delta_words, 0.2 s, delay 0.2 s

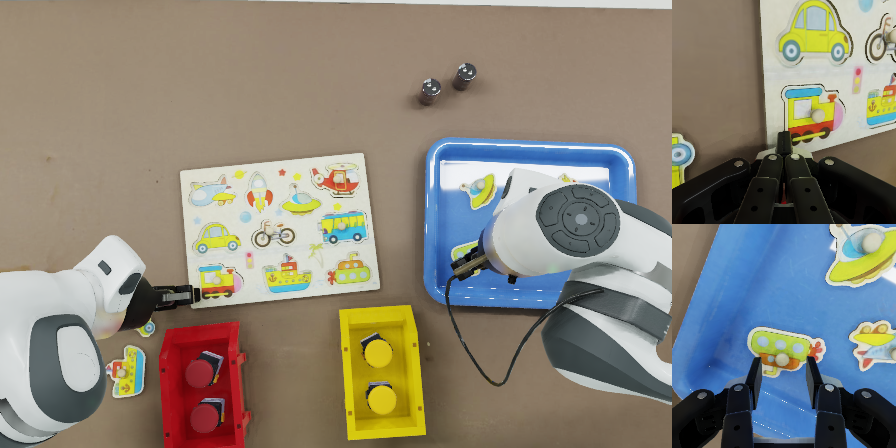R 227 828 68, 0 100 -1, 88 1 47, 40. L -218 847 6, 45 89 7, 89 -45 9, 1. Camera 867, 1 99 14, 100 -1 0

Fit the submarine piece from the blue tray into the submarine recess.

R left 1 down 10 near 1 tipaway 0 close 1 L left 3 down 19 near 3 tipnear 1 tipleft 1 close 1
